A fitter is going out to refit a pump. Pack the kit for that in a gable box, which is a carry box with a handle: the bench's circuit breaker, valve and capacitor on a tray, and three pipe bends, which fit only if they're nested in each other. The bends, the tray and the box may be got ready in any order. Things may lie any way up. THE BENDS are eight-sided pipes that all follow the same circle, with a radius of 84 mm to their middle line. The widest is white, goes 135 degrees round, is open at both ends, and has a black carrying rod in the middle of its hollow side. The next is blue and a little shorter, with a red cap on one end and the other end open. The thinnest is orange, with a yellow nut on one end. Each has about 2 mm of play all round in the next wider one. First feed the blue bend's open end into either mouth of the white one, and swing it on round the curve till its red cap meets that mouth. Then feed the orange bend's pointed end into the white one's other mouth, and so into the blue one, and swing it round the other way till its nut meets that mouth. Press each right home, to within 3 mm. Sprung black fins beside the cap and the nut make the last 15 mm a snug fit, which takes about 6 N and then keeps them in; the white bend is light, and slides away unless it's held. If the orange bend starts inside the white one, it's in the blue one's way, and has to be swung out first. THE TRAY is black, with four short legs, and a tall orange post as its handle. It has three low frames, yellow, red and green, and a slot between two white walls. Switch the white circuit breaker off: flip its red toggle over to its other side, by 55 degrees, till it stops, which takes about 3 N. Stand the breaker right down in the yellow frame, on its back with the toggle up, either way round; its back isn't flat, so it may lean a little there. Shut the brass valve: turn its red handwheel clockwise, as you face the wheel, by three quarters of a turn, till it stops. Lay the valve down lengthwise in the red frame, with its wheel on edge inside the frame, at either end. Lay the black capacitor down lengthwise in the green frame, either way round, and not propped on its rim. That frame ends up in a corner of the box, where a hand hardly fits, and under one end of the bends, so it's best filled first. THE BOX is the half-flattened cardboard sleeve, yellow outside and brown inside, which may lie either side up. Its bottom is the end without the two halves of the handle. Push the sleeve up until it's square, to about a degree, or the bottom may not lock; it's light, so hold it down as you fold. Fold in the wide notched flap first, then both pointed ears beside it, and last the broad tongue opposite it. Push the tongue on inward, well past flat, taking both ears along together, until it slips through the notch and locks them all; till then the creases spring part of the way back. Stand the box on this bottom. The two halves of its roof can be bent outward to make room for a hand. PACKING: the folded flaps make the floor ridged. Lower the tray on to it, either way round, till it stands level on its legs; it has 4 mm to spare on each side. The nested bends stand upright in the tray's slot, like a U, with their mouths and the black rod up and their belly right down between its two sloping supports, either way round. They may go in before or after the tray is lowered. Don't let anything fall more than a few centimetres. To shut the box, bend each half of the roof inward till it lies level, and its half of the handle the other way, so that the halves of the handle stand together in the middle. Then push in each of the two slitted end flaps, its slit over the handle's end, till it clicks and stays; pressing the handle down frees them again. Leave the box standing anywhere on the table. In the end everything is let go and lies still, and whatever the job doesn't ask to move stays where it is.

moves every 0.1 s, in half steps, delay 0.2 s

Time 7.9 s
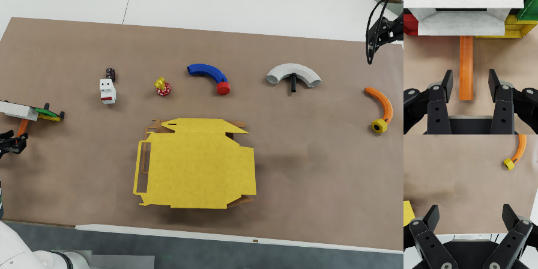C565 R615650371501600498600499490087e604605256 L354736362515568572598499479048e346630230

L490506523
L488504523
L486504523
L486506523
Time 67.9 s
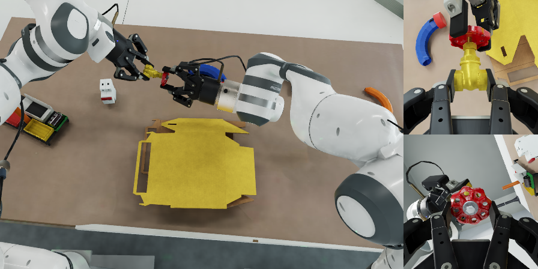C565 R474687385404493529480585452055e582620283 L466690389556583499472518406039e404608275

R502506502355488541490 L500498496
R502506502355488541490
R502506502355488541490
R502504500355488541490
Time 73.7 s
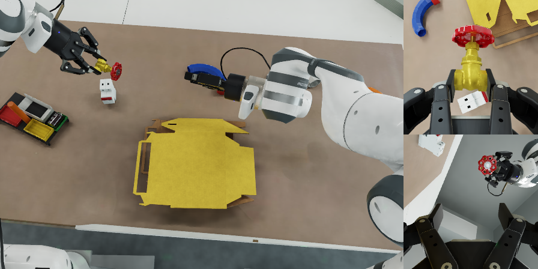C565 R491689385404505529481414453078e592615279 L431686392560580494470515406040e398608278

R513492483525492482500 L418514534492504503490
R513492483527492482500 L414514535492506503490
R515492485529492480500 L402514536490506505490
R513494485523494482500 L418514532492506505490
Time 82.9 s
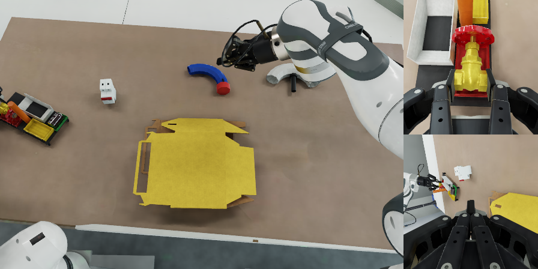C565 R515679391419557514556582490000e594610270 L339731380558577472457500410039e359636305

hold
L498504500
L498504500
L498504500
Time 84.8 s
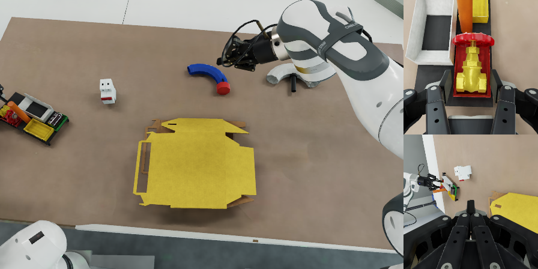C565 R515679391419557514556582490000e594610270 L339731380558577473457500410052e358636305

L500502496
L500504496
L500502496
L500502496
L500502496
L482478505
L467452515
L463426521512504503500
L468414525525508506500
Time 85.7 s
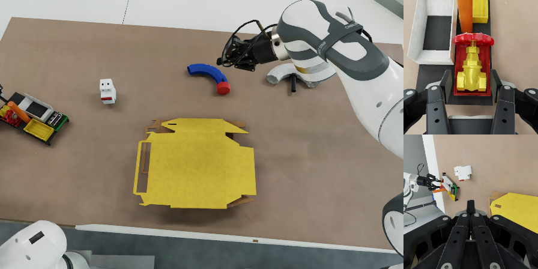C565 R515679391419557514556582490000e594610270 L339730381558577472457500410051e358636305

L495408516537514509510
L521400506543520511510
L544398499547522512510e567390407
L561400489549522514500e582384393
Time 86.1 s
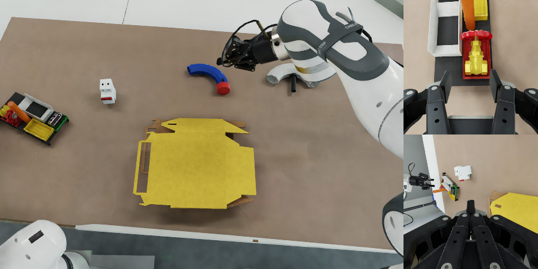C565 R515679391419557514556582490000e594610270 L333718386554582479453509412055e359634302

L577412482547524516500
L584428474546524519500
L592450473544524521500e545420350
L596468473544526525500e536434347
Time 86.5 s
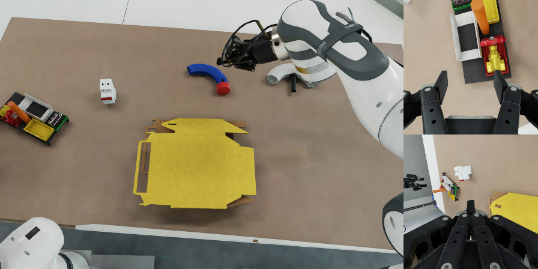C565 R515679391419557514556582490000e594610270 L339704389547588492443524421061e365623293

L578484476538522523500e518454368
L593490483540526529500e518460366
L607492488545530533500e517466360
L598496491540526531500e505478379
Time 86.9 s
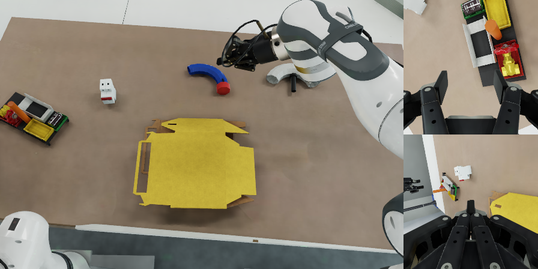C565 R515679391419557514556582490000e594610270 L349696388542590504436533431061e367615277

L610502496543530533500e487490377
L618504499545530533500e467504378
L600506496538524521500e450516400
L604510494535522513500
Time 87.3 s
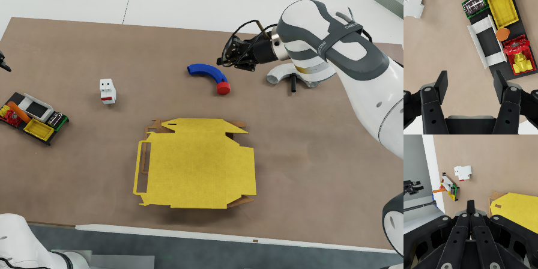C565 R515679391419557514556582490000e594610270 L357694387531594512426532441061e369611266

L600522490533522512500
L579530488523516506500e440530448
L585542485521516512500e449526460
L593546489523520516500
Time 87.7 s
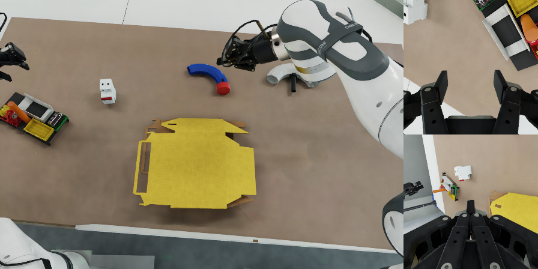C565 R515679391419557514556582490000e594610270 L371692390517594529413528459061e366612253

L585542489519516511500
L589554487519518513500
L583566488520518521500e512494503
L563562485513514517500e510494505
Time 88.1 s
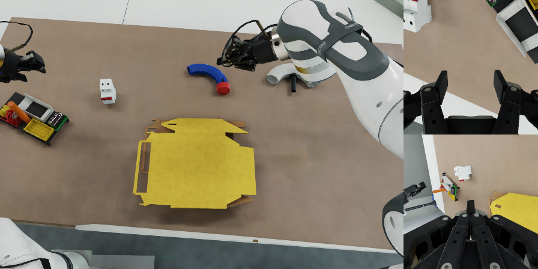C565 R515679392419557514556582490000e594610270 L382695390511591539407524471061e362614249

L559572483511512517500
L549572488511512519500
L541574491510510519500
L527570490503504516500
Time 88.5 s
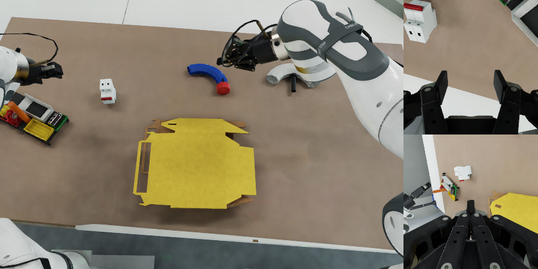C565 R515679392419557514556582490000e594610270 L391699390506587548403517482061e363614249

L520570494501502516500
L514568497501502516500
L514566497503502514500
L514566495501502512500
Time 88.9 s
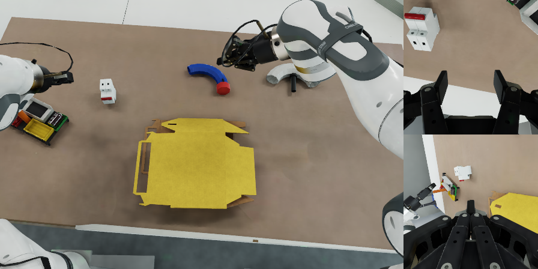C565 R515679392419557514556582490000e594610270 L396704390502585553401510488061e367612250

L512564493499500512500
L510562493499500510500
L512560495499500510500
L512560495499500508500
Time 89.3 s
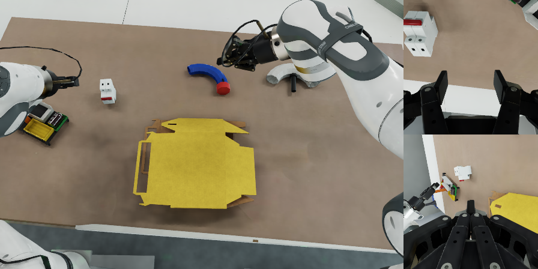C565 R515679392419557514556582490000e594610270 L397707390498583556401505490061e373609252

L508556493498500506500
L503550492
L501546492
L501542492494496500500
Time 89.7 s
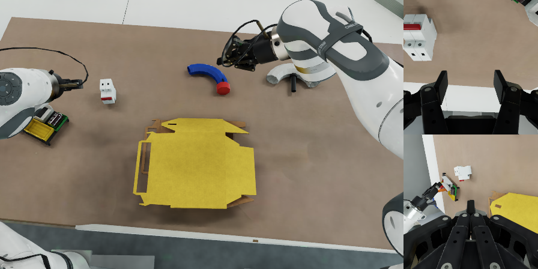C565 R515679392419557514556582490000e594610270 L399709391496581558400500492061e377608254

L503542490494496498500
L503540490494496498500
L503542490494498498500
L503542490494498498500
L503542490494498498500
L503542490494498498500
L503542490494498498500
L502536494
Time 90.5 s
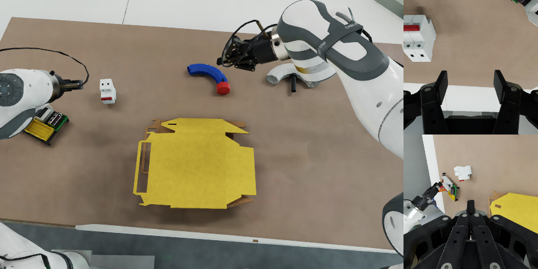C565 R515679392419557514556582490000e594610270 L399710390495581558400500492061e378608255

L500526498
L498514502
L498506502
hold
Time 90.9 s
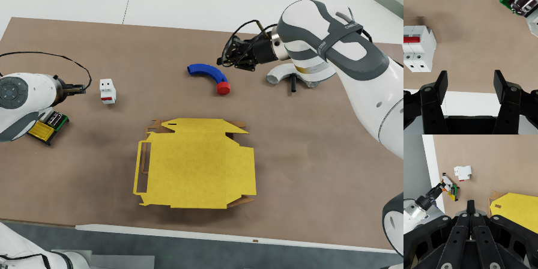C565 R515679392419557514556582490000e594610270 L399714389495583556400500492061e379607257

hold
hold
hold
hold
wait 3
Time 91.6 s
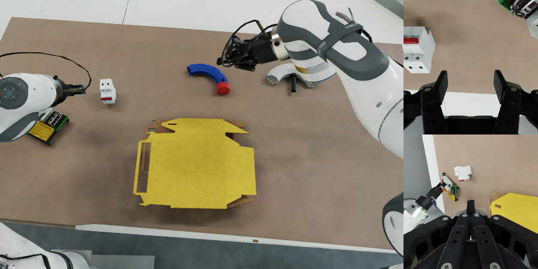C565 R515679392419557514556582490000e594610270 L399715389495583556400500491061e380607258

hold
L529508508
L557516516
L557518514
L572522521
L576524526
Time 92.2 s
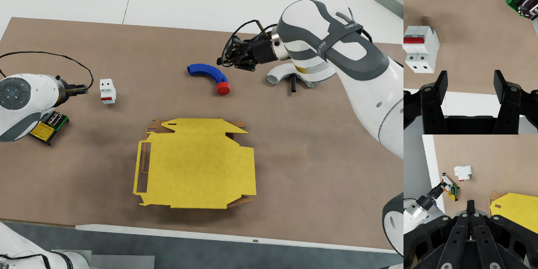C565 R515679392419557514556582490000e594610270 L402715390496583556400502491061e381607259

L560518523
L562520527
L564522529
L557526532
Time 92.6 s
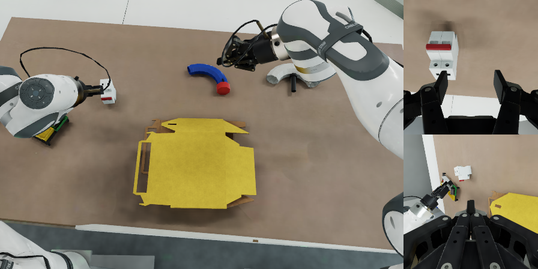C565 R515679392419557514556582490000e594610270 L413719391496583555400502491061e388607265

L549530534
L533534538
L519534539
L510524531
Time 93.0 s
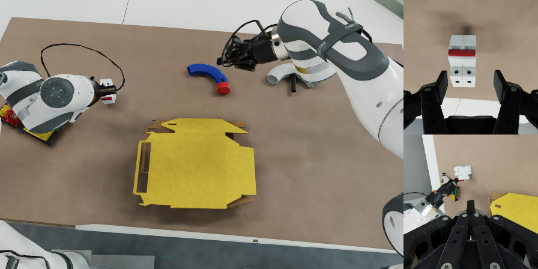C565 R515679392419557514556582490000e594610270 L421724394496583555400502491061e395607272

L506520528
L504514526
L502512524
L500510522
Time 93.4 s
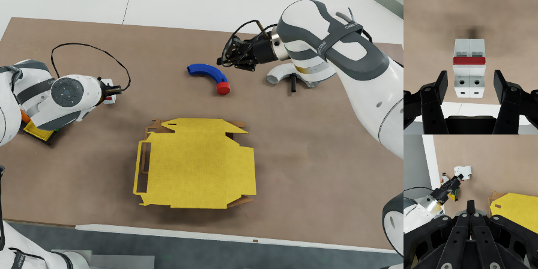C565 R515679392419557514556582490000e594610270 L423729398496583555400501491061e402609278

L497506518
L495506518
L493506519
L494508521
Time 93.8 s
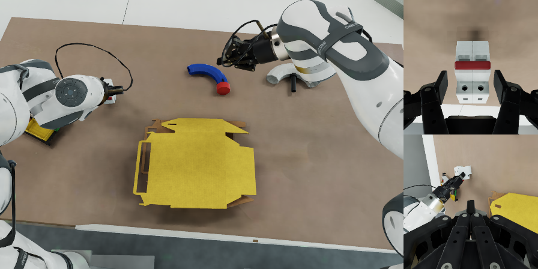C565 R515679392419557514556582490000e594610270 L423731399496583555400501491061e405610281

L493504519
L495500516
L495496512
L497494510
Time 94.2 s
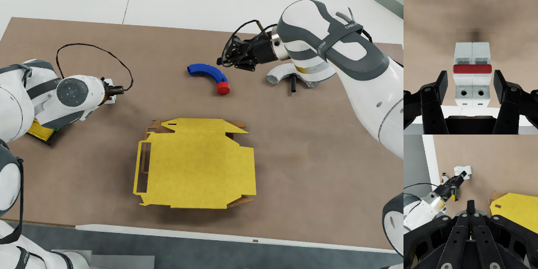C565 R515679392419557514556582490000e594610270 L423733400496583555400501491061e407611283

L497492510
L497492508
L497492508
L497494508
L497494508
L497492508
L497494508
L497494508
L497494508
L497492508
L497492508
L497494508
L496496506
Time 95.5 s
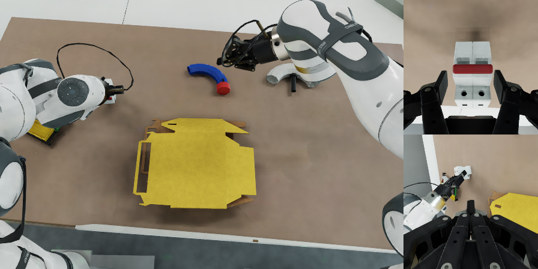C565 R515679392419557514556582490000e594610270 L423733401496583555400500491061e407611284

L494496506
L496496506
L496496506
L496496506
L496496506
L496496506
L496496504
L496498502
L498498502
hold
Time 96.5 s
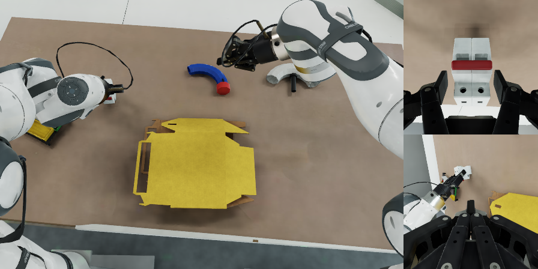C565 R515679392419557514556582490000e594610270 L423733402495583556400500491061e407611284

L500500500500500502460
L500500500500500502460
L500500500500500502460
L500500500500500502460
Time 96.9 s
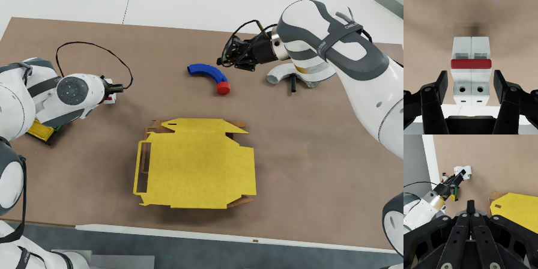C565 R515679392419557514556582490000e594610270 L423733402495583556400500491053e407611284

L500500498500500502461
L500500498500500502461
L500500498500500502461
hold
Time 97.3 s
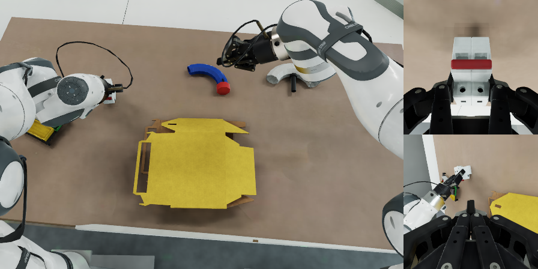C565 R515679392419557514556582490000e594610270 L423733402495583556400501490039e407611284

hold
hold
hold
hold
hold
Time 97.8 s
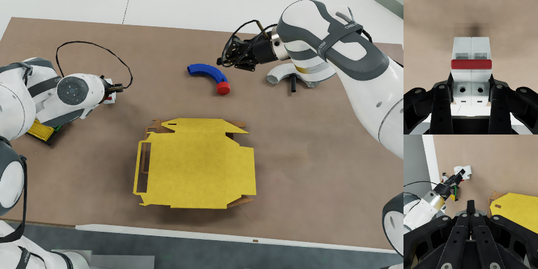C565 R515679392419557514556582490000e594610270 L423733402495583556401501490039e407611284

hold
hold
hold
hold
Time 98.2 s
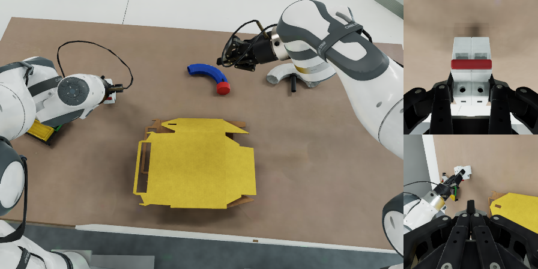C565 R515679392419557514556582490000e594610270 L423733402495583556400500490039e408611284

hold
L500470498
L500440500
L502438498
L512424497509494491490
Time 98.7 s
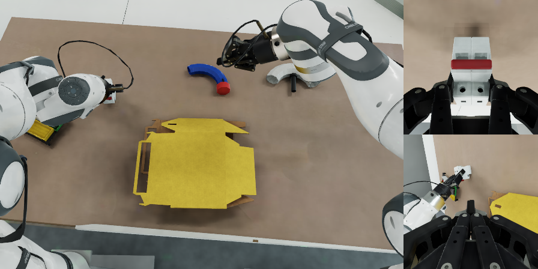C565 R515679392419557514556582490000e594610270 L422732403494583556401499490039e407611284

L515418493517484483490
L519422492524474476490
L520426496528468474490
L522432500532468471490
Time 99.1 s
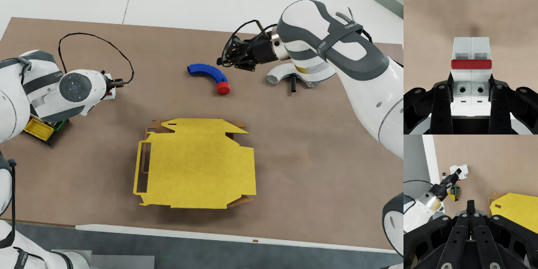C565 R515679392419557514556582490000e594610270 L424726403492581559401502485039e405609281

L528434504534468471490
L535436505534468469490
L541438507534468467490
L541438507536470467490
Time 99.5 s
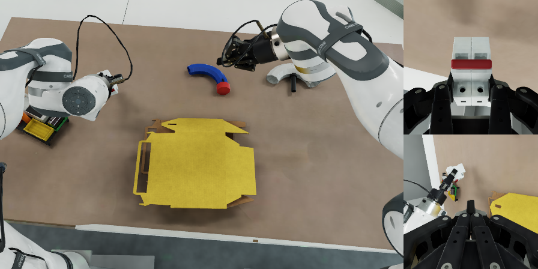C565 R515679392419557514556582490000e594610270 L426721404491572569406517469039e402608278

L538438505536472467490
L538440501535474465490
L536440499533476465490
L534440497533478463490
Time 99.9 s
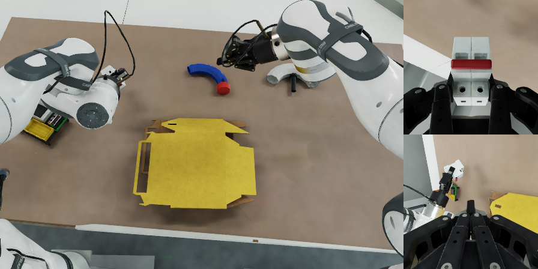C565 R515679392419557514556582490000e594610270 L431716406488561578417537459039e403608276

L532442494533478463490
R470502502 L527448490531482466490
R440506503 L523452486528484470490
R416510504 L519456483524488472490
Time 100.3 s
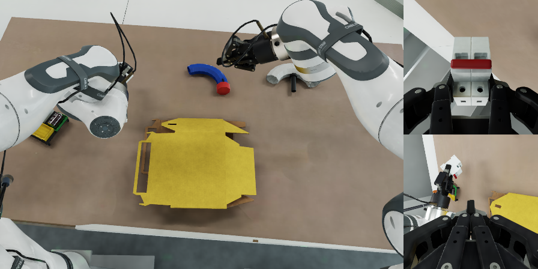C565 R514679392419557514556582490000e594610270 L437711409487549586431558457039e404608276

R402512505 L517458483522488472490
R398512510 L515458483524488472490
R403512511 L515458483524490474490
R405510513 L517458483524490474490
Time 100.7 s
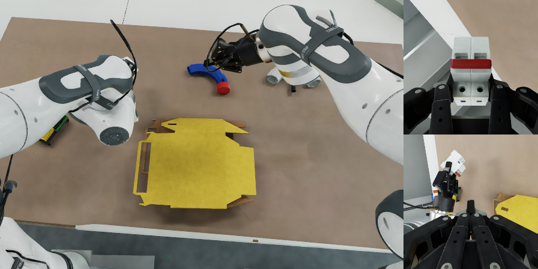C565 R503680391419557514557582492000e592612273 L440707410487540591443572460039e406608275

R405510515 L517460483524490472490
R411510515 L515462485522492474490
R409510515 L515462487526492470490
R413512515496502496500 L515462489526492470490
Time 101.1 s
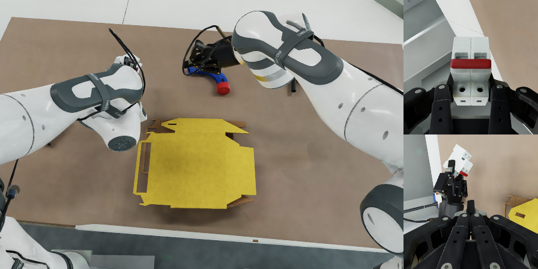C565 R489682391418556514555583492000e587615277 L444704410486530594456584467039e407608275

R433510513496502496500 L511468487520492476490
R443512512496502496500 L513472489522492474490
R453512514 L513472491522494474490
R461510513498502494500 L512478493520494476490
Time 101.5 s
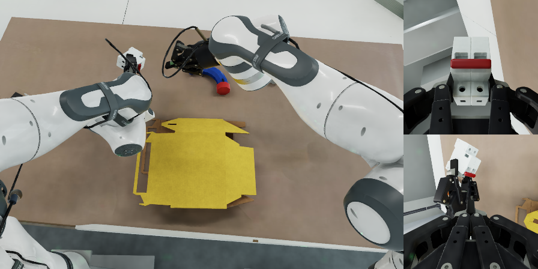C565 R477684392418555514554583490000e583618282 L447699410486520597471593476039e408608274

R465512513498500494500 L512482495521494480490
R469512510 L510484497519494483490
R473514510 L508486497517496485490
R477514510 L506490498515496485490
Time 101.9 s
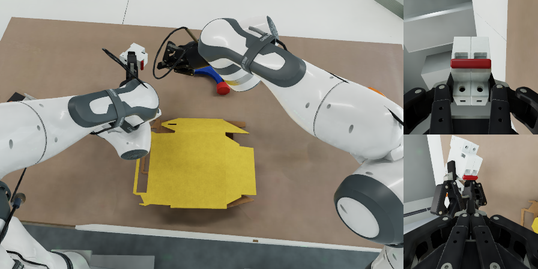C565 R472685393418555514554583490000e581621284 L449696410486513598483597485039e409608274

R481510510500502494500 L502490498511498489490
R481510508500502494500 L502488500513498489490
R481510508500502494500 L504484500515496487490
R480510506 L506484500515496487490
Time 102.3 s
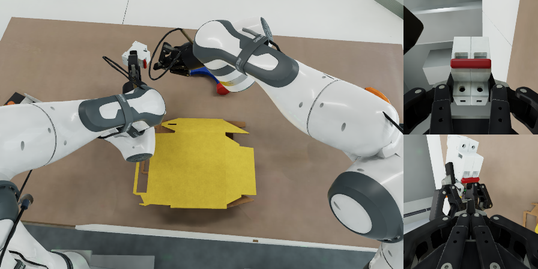C565 R468688393418555514554583490000e579623286 L452694410486506599493600493039e412609275

R484508505 L504490498511496491490
R490504505 L500494500506498498490
R494502504 L494496500
R494500504 L492494501
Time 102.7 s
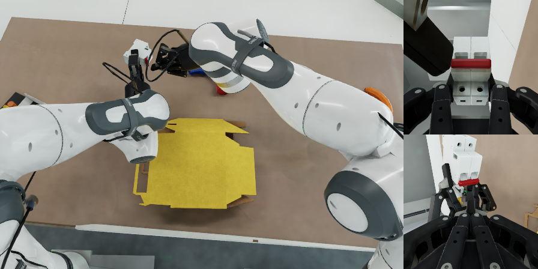C565 R466689394418555514554583490000e578624287 L453693410486501599501600499039e413609275

R496500504 L492492501
R496500504 L492492501
R496502504 L492492501
R496502504 L492492501
R496502504 L492494501
R494500502 L492496501
R496500502 L494498500
